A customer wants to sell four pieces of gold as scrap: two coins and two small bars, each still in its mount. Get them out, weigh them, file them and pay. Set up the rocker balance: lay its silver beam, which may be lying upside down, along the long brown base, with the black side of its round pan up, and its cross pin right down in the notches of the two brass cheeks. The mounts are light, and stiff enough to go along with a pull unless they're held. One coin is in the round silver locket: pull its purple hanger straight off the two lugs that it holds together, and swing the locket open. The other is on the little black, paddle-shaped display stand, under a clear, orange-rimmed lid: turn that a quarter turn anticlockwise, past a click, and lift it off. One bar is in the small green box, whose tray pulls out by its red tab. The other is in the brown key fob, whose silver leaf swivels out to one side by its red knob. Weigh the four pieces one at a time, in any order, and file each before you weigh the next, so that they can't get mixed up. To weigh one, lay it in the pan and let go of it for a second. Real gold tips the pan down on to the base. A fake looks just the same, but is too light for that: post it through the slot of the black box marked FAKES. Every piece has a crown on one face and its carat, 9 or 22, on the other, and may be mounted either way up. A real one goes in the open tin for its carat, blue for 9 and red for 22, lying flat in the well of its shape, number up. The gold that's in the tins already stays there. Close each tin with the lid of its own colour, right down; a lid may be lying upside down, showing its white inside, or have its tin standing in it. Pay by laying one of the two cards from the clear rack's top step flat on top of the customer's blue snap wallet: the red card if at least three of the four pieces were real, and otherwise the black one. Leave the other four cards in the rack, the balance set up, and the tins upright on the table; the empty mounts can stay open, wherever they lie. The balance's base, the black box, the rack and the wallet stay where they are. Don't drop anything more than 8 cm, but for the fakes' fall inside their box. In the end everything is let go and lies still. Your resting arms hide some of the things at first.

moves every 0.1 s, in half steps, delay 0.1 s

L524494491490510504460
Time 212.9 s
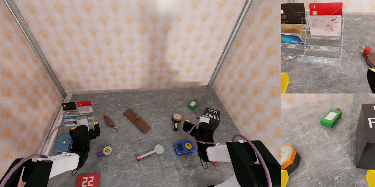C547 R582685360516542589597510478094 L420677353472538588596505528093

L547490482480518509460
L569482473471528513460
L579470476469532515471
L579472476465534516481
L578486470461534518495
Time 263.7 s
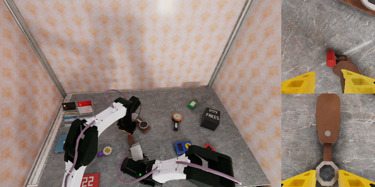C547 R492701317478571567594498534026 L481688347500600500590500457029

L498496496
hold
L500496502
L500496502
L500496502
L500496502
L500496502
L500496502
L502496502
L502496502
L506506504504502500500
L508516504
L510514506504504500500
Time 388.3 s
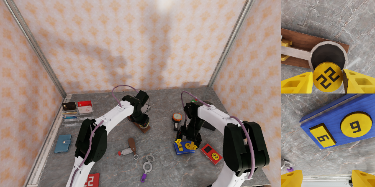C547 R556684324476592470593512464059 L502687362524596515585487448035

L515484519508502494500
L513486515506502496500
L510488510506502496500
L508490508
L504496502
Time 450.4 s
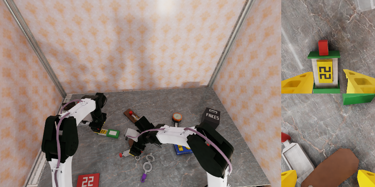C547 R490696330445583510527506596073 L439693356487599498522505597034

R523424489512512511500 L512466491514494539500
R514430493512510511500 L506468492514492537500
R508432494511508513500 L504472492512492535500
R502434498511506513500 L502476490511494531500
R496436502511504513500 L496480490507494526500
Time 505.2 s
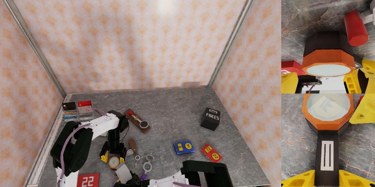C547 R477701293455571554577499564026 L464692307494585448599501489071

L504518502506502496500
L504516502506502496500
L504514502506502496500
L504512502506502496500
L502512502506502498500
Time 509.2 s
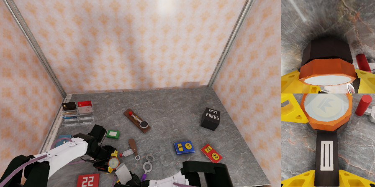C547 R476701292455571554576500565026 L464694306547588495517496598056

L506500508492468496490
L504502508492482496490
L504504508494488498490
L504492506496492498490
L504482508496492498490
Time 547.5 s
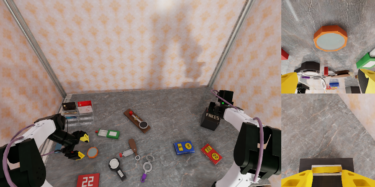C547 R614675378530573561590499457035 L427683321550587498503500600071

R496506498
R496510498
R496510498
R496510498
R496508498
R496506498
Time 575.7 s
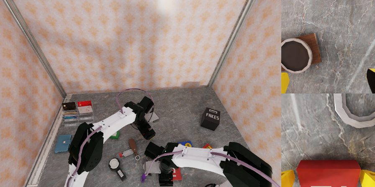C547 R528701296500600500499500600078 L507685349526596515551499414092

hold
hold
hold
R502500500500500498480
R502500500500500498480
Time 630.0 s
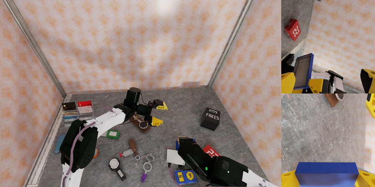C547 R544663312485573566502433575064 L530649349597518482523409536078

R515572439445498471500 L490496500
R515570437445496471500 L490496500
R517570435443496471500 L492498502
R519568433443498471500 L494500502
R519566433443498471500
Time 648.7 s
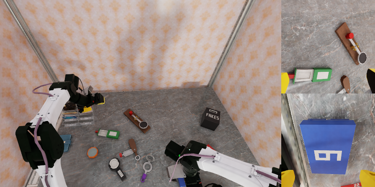C547 R557688290521598498490504599078 L435659373544584533587451507092

L413486518529496529500
L431482513525496523500
L429482515525496525500
L427482519527496525500
L413484522529496529500
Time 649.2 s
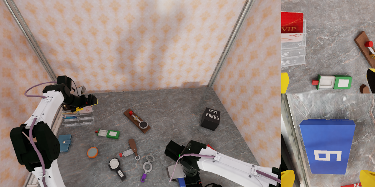C547 R556688290521598499490504599078 L422662376532585541592462506092

L429480517525496523500
L427480519527496525500
L427482521529496527500
L415486524531494531500
L431478521527496525500
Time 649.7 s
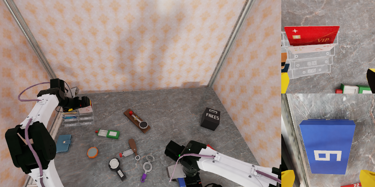C547 R556688290521598499490504599078 L408667379520585549596474506092

L427474525529496527500
L427476527529496527500
L425484524527494529500
L427486523525494527500
L435484521523494525500
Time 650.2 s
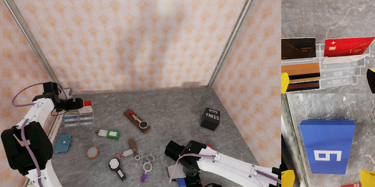C547 R556688290521598499490504599078 L395669382507581558599486507092

L445484519521496521500
L455488518519496519500
L461490514515498517500
L467492512513498515500
L469492511513498513500
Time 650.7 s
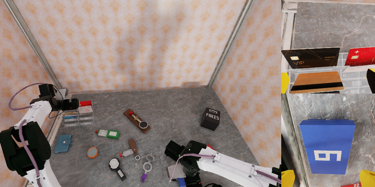C547 R556688290521598499490504599078 L388668385500577564600494507092

L470498509512496511500
L470502507510496510500
L470500509510496510500
L476500507508496508500
L484502505506496506500
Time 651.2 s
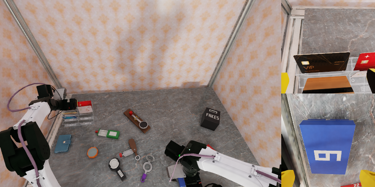C547 R556688290521598499490504599078 L385668386497574567600497508092

L488506503504498504500
L490506502
L490506502
L490506502
L490506502
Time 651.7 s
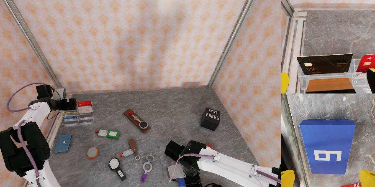C547 R556688290521598499490504599078 L384668386496574567600498508092

L492502502
L496500502
hold
hold
hold
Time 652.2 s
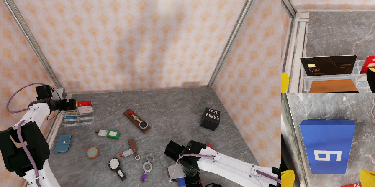C547 R556688290521598499490504599078 L383668386495573568600499509092

hold
L502508504500498500500
L502512510502496500500
L501516516
L505520520504496498500
L507518522504496496500
L507512522504496496500
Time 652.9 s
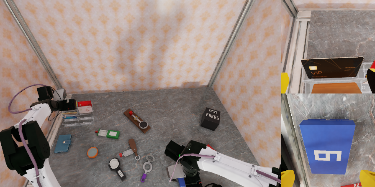C547 R556688290521598499490504599078 L382672388493572569599500510092

L507506518
L509504520
L509500522
L509496522
L511492523
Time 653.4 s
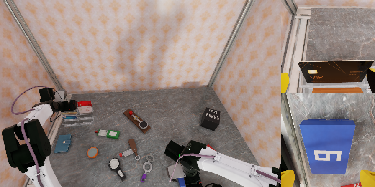C547 R556688290521598499490504599078 L381676389493573568599499511092

L511488527506500498500
L511482527508500500500
L511478525508500500500
L511476525508500500500
L511476523508500498500
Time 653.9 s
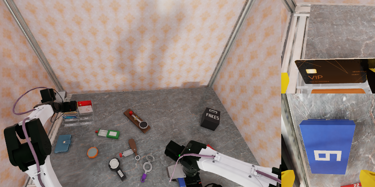C547 R556688290521598499490504599078 L381678389493574567599499512092

L511476523508500498500
L511476523508500498500
L509478520506500500500
L507482514
L502490506
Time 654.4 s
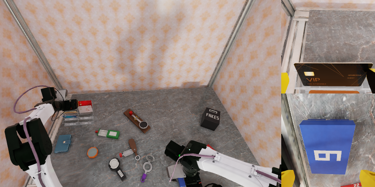C547 R556688290521598499490504599078 L382675392493571570599499511092

hold
L498502498
L498504498
L498502498
L498502498
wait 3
L500502496
L500502496500500500487
L500502496500500500487
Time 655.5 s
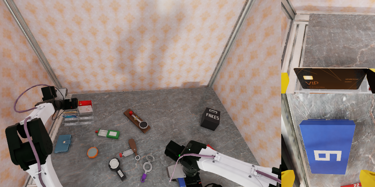C547 R556688290521598499490504599078 L382674392492571570599499512087

L500504496500500500493
L500504496
L500502496
L500504496
L500502496
L500504496
L502504498
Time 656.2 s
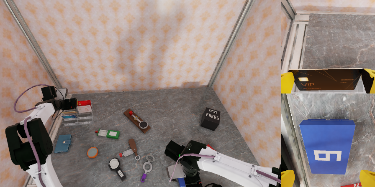C547 R556688290521598499490504599078 L382675392492571570599499512080

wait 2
L500496500
L500496500
L500496500
L500494500
L500494500
L500494500
L500494500
L500496500
L500494500500500500513
L502496500500500500513
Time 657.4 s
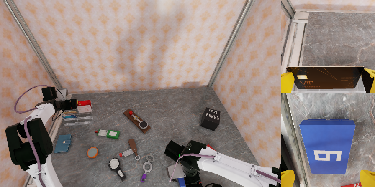C547 R556688290521598499490504599078 L383675392493571570599499512086

L502494500500500500507
L500496500
L498496500
L500496500
L500486492
L503478482
L503470474
L506462466
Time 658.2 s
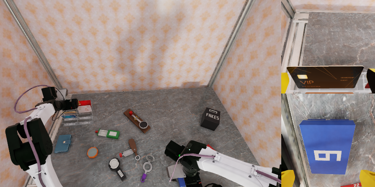C547 R556688290521598499490504599078 L383674391492571570599499512092

L506464464
L504472464
L501490470
L499502478494500498500
L497508482494500498500
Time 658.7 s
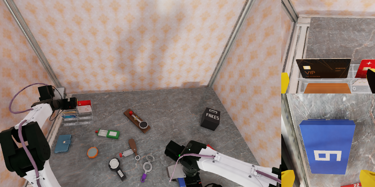C547 R556688290521598499490504599078 L384668388492569572599500512092

L497508482494500498500
L497508482494500498500
L497506484494500498500
L497502488
L500498492
L502496496
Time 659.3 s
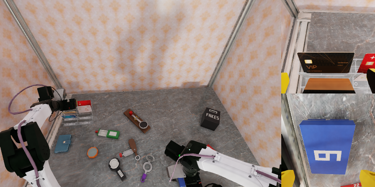C547 R556688290521598499490504599078 L383669386492572569599499513092

L504496500
hold
hold
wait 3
L500506508
L497510514498502500500
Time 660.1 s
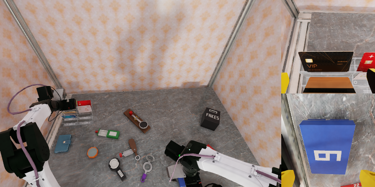C547 R556688290521598499490504599078 L383668386492571570599499512092

L495514520
L493516526496502500500
L490520534
L490530536494502500500
L495542530492502498500
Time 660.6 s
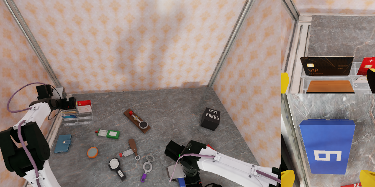C547 R556688290521598499490504599078 L382667388492571570599500511092

L497544528494502498500
L499538522
L499534524
L499530528
L499528530
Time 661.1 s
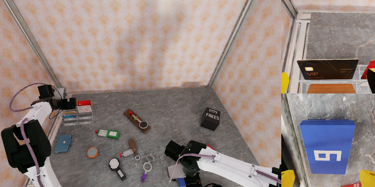C547 R556688290521598499490504599078 L382671389493573568599499511092

L498528532
L499526530
L499524528
L499522526
L499518526
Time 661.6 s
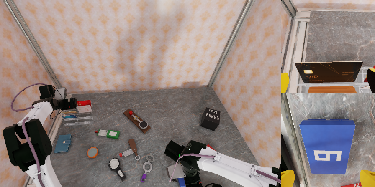C547 R556688290521598499490504599078 L382673390493574567599499511092

L497516526
L497518526
L499518520
L501510512
L502496510
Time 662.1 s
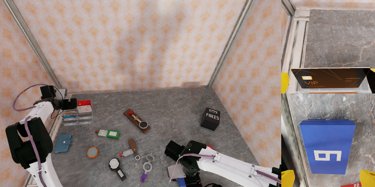C547 R556688290521598499490504599078 L381676392494574567599499511092

L502490510
L502492508
L502496504
hold
hold
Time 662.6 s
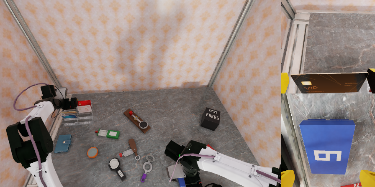C547 R556688290521598499490504599078 L381675394493573568599499510092

hold
L500502498498500500487
L500502498498500500487
L500502498498500500493
L498504496
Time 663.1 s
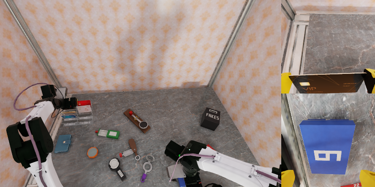C547 R556688290521598499490504599078 L381674394493572569599499510084

L498506496
L498506496
L500506496498498500506
L500506496
L498506496
L498506496
L500506496
L500506496
L500506496
L500504496
L500506496
L500504496
L500504496
L500504496
L500504496
L500494500
L500484502
L500470506
L499454514
L497440520
L499440518
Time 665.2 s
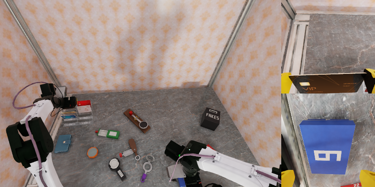C547 R556688290521598499490504599078 L381670395493573568599499511084

L500432510
L502426500
L505434482492512506500
L506446466486522509500
L508468450477532515500
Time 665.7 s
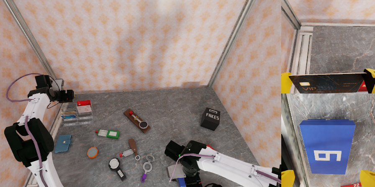C547 R556688290521598499490504599078 L381659395494574567600501508084

L509478442473540519500
L509488436473544521500
L505492432473548521500
L503498428473548521500
L501490428475548521500
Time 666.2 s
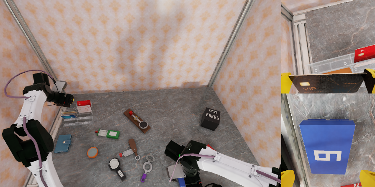C547 R556688290521598499490504599078 L383660385499585553598512484084

L503486430477550521500
L503482430479550521500
L501480428479550523500
L500480426479548523500
L500482422479548525500
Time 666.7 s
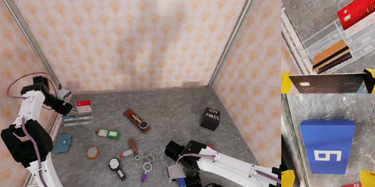C547 R556688290521598499490504599078 L385665375502593538588516454084

L500484416477546525500
L500486414477546525500
L500486414477548525500
L502490416477548523500
L504492418475548523500
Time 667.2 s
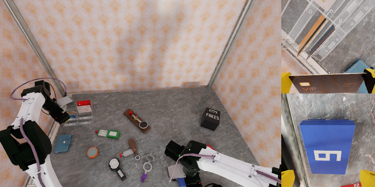C547 R556688290521598499490504599078 L385670363499597523570517431084

L504494420475548523500
L504496420475548525500
L506500420475550525500
L508500424475550525500
L505502432479550525500
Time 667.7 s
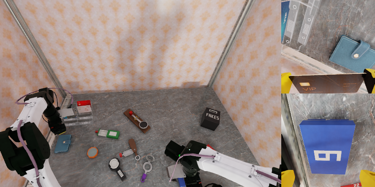C547 R556688290521598499490504599078 L386676349491599505547509412084

L501506438481550525500
L497512444481550525500
L494514454483546523500
L493504472489538519500
L493500482495526514500
